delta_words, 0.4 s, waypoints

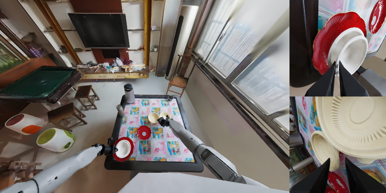R 172 958 429, -42 79 45, 54 61 -58, 41. L -274 938 123, 53 84 8, 83 -54 14, 9. Base. Camera 1010, 0 75 66, 100 0 0

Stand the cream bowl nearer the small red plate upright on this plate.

R left 8 down 7 away 9 tipaway 0 close 41 L left 1 down 4 away 3 tipaway 0 open 15 B500500500
